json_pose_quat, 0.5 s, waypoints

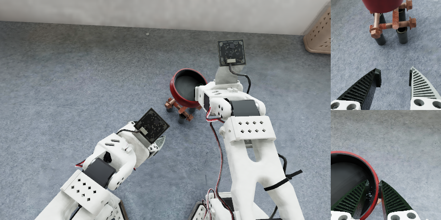R 247 -103 112, 66 4 -75, 9 -100 2, 3. L 157 14 71, 61 -36 -70, -65 -74 -18, 29. Camera 42 -2 451, 41 -1 -91, 3 -100 2
{"right": {"position": [0.247, -0.103, 0.112], "rotation": [0.007, -0.934, -0.044, -0.354], "gripper": 0.003}, "left": {"position": [0.157, 0.014, 0.071], "rotation": [0.052, 0.851, -0.356, 0.382], "gripper": 0.029}}

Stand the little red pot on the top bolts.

{"right": {"position": [0.247, -0.099, 0.108], "rotation": [0.008, -0.934, -0.047, -0.353], "gripper": 0.000}, "left": {"position": [0.157, 0.014, 0.070], "gripper": 0.030}}
